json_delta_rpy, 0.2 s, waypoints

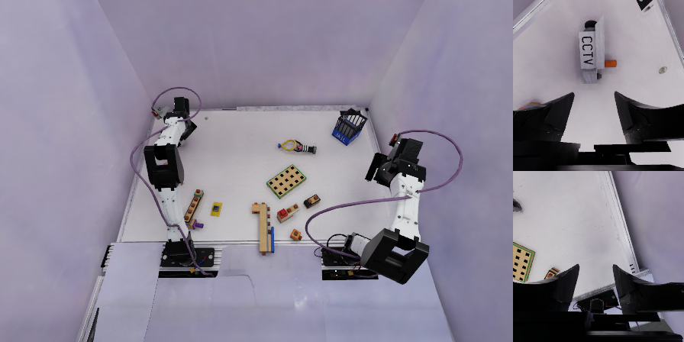R 242 -419 167, 50 -23 -83, -42 -91 0, 70. L 535 394 73, 41 47 -78, 82 -57 8, 80. Camera -178 27 953, 51 1 -86, 0 -100 -2

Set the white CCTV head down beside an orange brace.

{"right": {"position": {"x": 0.0, "y": -0.1, "z": -0.1}, "grip": 0.86}, "left": {"position": {"x": 1.6, "y": 5.7, "z": 2.6}, "rotation": {"roll": 0.7, "pitch": -0.3, "yaw": 0.4}}}
